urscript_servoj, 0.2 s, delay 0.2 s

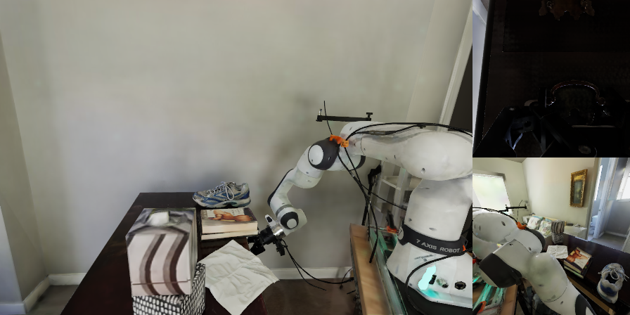R joints -45 90 6 -70 92 132 -156, 576 -275 -238, 74 41 -54, -48 88 0, 72. Camera 282 672 507, 34 -90 -26, -93 -37 5
servoj([-0.7840, 1.5657, 0.1083, -1.2245, 1.5980, 2.2979, -2.7293])
rq_move(49)

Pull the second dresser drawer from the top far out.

servoj([-0.9259, 1.4990, 0.0218, -1.3632, 1.5289, 2.1815, -2.8025])
rq_move(164)
